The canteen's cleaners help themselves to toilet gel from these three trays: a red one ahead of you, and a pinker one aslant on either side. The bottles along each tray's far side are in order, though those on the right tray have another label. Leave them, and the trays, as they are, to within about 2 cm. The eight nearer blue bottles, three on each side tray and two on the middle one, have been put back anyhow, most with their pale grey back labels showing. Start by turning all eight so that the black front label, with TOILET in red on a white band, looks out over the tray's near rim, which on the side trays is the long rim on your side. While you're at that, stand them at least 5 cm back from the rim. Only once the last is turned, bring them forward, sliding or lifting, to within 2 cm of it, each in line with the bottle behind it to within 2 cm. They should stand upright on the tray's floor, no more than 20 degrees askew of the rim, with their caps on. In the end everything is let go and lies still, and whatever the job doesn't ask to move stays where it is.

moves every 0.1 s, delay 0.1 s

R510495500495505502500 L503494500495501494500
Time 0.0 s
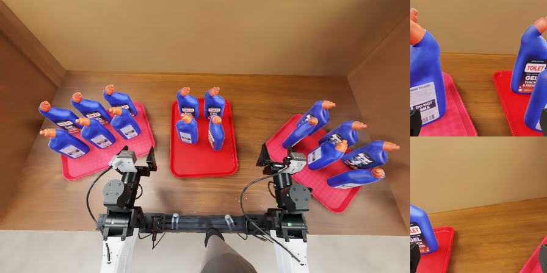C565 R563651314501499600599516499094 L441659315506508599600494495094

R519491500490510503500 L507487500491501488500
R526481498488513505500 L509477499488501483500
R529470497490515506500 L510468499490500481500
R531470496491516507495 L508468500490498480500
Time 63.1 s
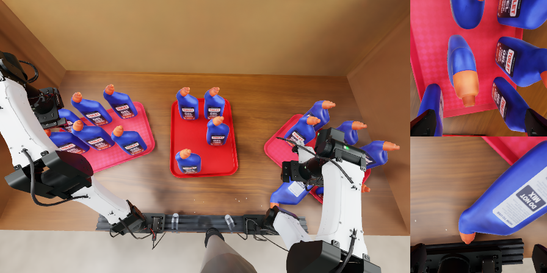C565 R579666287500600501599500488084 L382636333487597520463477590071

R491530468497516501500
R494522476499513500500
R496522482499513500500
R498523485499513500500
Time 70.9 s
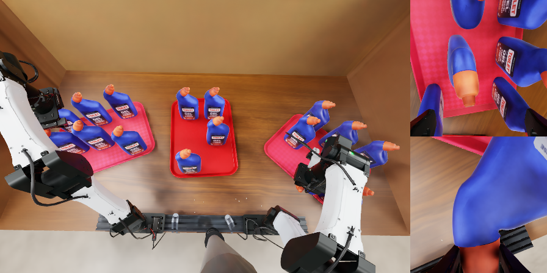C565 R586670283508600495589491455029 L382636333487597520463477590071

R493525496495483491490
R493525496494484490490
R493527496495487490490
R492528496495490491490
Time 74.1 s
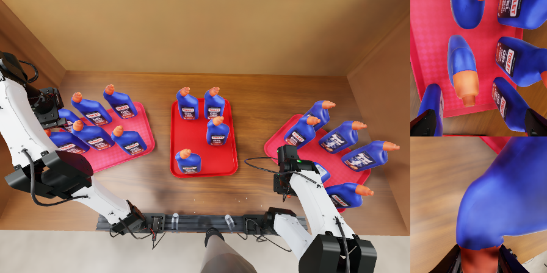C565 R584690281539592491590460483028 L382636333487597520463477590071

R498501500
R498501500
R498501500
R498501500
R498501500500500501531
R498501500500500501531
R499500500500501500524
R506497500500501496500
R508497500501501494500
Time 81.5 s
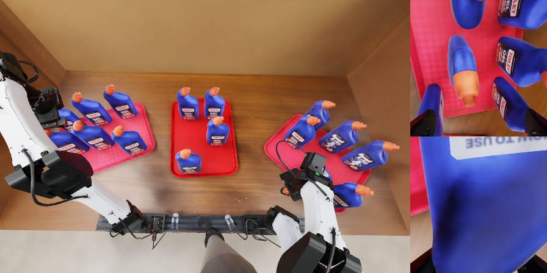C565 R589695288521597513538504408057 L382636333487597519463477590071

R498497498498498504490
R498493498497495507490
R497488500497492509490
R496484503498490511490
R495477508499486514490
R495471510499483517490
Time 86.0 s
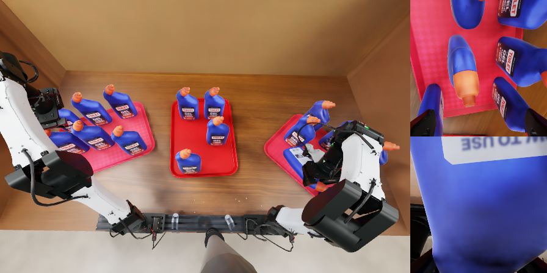C565 R596668283499594467600504508056 L382636333487597519463477590071

R517493501493473496490
R517493503492473495490
R517492505492473494490
R517492506491474494490
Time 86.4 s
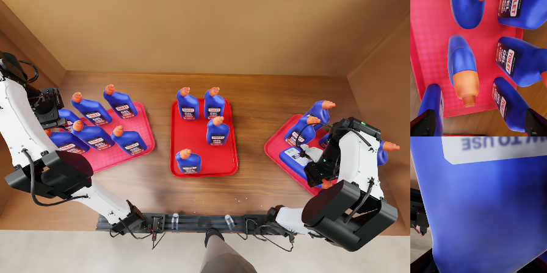C565 R600665283511593464594502533056 L382636333487597519463477590071

R517492510490475493490
R518492513489476492490
R519492515488478490490
R520492515487479489490
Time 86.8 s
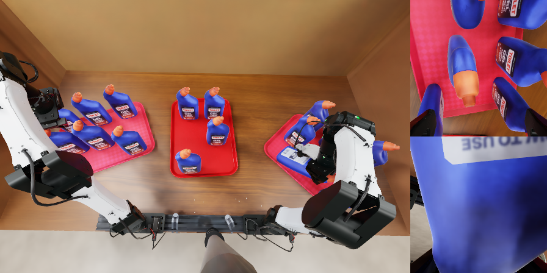C565 R603662287525590464583499556056 L382636333487597519463477590071

R522490514487481487490
R523488513487482486490
R523487512486482484490
R523487511486482482490
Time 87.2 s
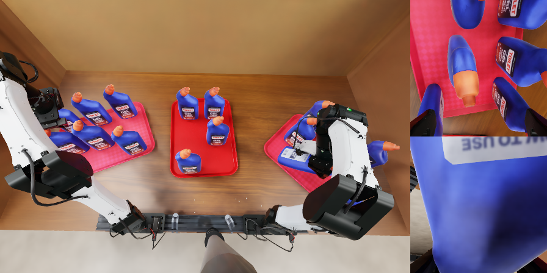C565 R607659292540584463570498571056 L382636333487597519463477590071

R522486511486482480490
R522485512486483478490
R522487511486483476490
R522489510486484474490
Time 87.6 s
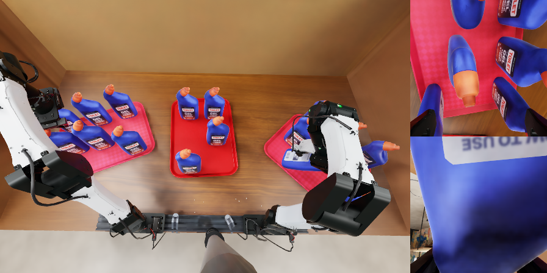C565 R610654295558574465556496583056 L382636333487597519463477590071

R519493504487489479490
R517494501486489477490
R517494501486488475490
R514495500488490478490
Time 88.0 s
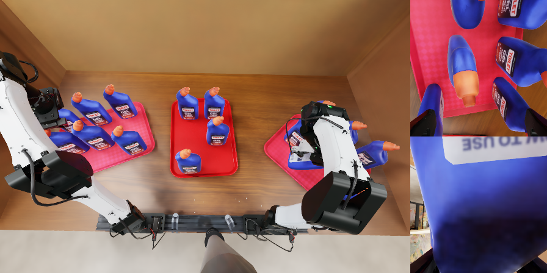C565 R614653299572562469545492589056 L382636333487597519463477590071

R515491500488491476490
R515490502489490472490
R516491503489489468490
R515491503489489466490
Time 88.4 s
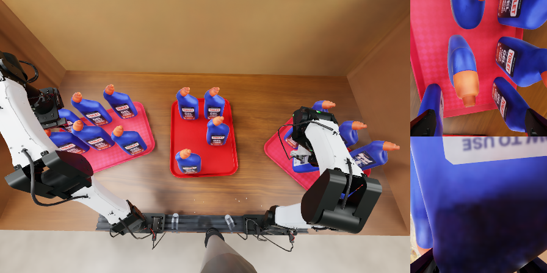C565 R616654300583549472536491593056 L382637333487597519463477590071

R513488502489492471490
R510486500490494477490
R508487501492496482490
R507490500492496485490
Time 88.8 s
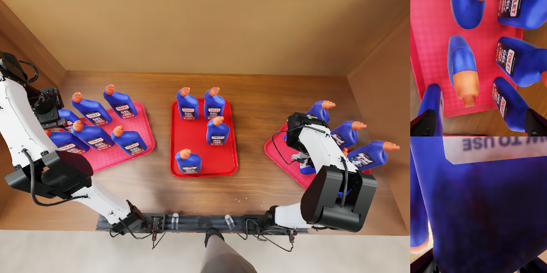C565 R618654300590535475530490595056 L382637333487597519463477590071

R506491501493497486490
R505492500493497487490
R505491500494497488490
R504489501497497489490
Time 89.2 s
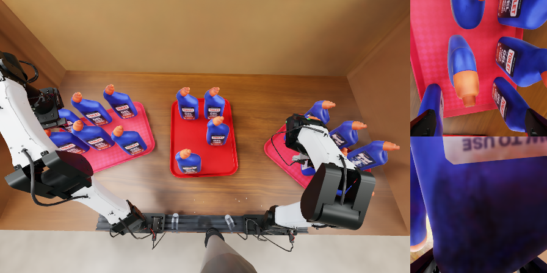C565 R618654300592530475529492595056 L382637333487597519463477590071

R504488502498498490490
R504489503499498492490
R503492503500499494490
R502494501499499497490
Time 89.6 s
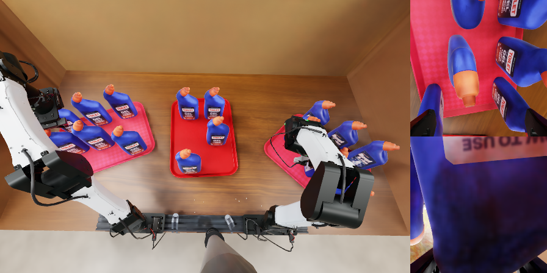C565 R619653300594524476527493596056 L382637333487597519463477590071

R501497501
hold
hold
hold
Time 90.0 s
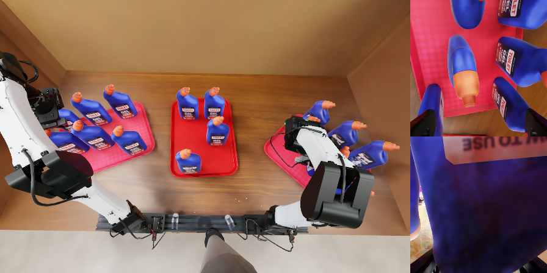C565 R620652300595521476526492596056 L382637333487597519463477590071

hold
R500504500
R500509500
R500512499
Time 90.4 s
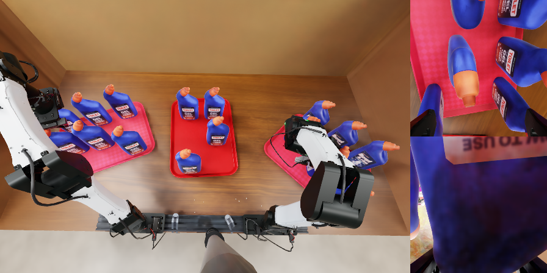C565 R620652301595521476526492596056 L382637333487597519463477590071

R500514498
R500514499
R500513499
R500511499
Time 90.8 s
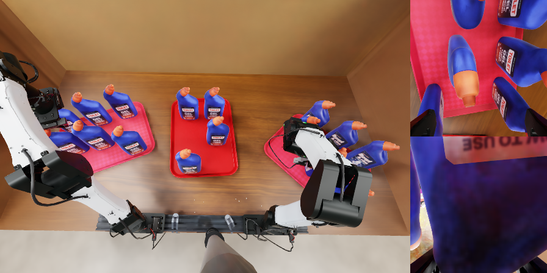C565 R620655301595521477526491596056 L382637333487597519463477590072

R500510499
R500507499499500500531
R500506499499500501531
R500505499499500501524
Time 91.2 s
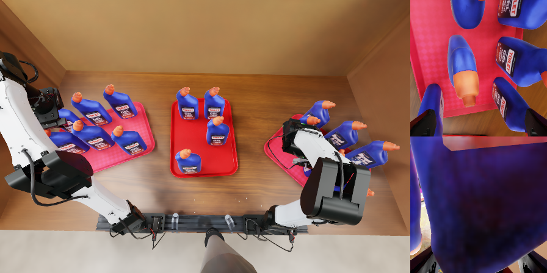C565 R620656301596519477525491596074 L382637333487597519463477590072

R498512497499501505500
R497515495499502507500
R497517495499502509500
R488514498500502509500
